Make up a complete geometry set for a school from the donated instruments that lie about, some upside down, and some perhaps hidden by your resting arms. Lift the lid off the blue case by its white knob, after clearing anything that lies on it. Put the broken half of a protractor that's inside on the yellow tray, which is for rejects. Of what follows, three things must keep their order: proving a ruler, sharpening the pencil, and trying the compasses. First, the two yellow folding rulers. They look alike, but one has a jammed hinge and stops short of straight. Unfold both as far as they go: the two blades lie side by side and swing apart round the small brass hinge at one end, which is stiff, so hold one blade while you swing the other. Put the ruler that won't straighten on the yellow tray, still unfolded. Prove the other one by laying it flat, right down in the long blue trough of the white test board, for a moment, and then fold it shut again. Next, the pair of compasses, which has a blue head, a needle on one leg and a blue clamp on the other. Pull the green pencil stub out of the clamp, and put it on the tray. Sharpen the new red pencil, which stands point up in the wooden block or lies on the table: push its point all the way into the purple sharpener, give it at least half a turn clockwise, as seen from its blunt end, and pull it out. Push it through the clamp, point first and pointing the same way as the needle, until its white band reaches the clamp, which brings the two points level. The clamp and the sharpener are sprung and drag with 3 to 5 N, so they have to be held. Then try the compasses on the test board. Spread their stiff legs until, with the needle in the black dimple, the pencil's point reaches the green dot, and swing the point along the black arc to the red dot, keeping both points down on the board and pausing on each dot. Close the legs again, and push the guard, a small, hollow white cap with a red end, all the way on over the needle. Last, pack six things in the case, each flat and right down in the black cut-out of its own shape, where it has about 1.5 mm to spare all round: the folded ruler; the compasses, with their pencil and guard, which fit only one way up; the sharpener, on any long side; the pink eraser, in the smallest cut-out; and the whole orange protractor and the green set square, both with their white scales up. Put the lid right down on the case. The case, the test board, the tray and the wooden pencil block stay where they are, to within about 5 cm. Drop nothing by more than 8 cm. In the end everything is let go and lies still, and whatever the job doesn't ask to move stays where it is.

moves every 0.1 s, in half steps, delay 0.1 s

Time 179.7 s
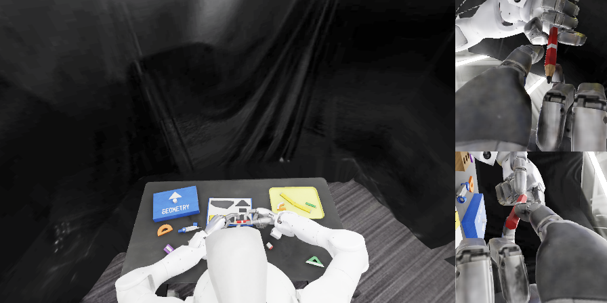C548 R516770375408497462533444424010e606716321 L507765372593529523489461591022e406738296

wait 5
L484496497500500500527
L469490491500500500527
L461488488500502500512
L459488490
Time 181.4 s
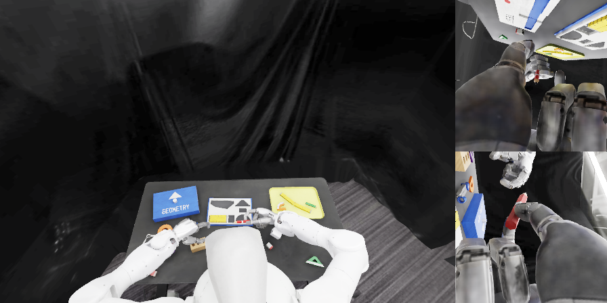C548 R516770375408497462533444424009e606716321 L462776362559579512529465589048e385712281

L392536476503512555500
L392538476501512552500
L392538476501512552500
L392538476503512553500
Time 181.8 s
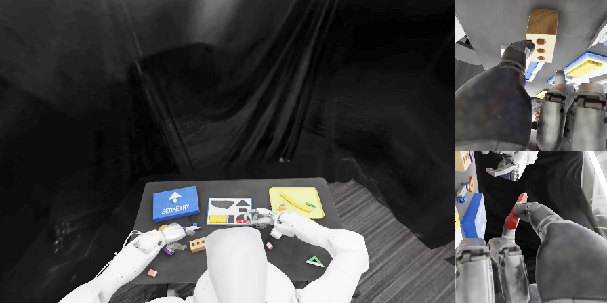C548 R516770375408497462533444424009e606716321 L438785357523597510549479585048e382704274

L394538474503512553500
L394538474501512554500
L441520487501506530500
L488502499
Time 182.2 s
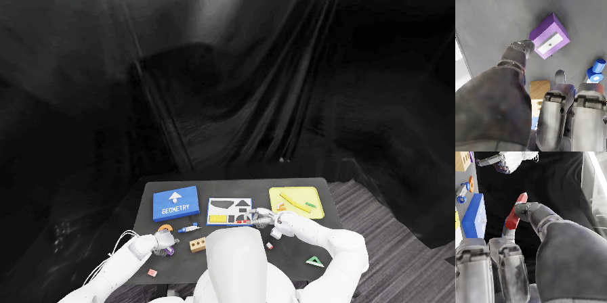C548 R516770375408497462533444424009e606716321 L416792352487599511560499580048e381701271

hold
hold
L498516498498500500500
L496532496496502500500
L498534498
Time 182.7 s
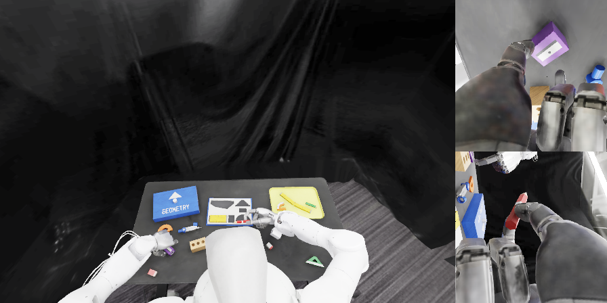C548 R516770375408497462533444424009e606716321 L415795351486598511560500580048e381701271

L498532502
L498524502
L500516500
L500510502
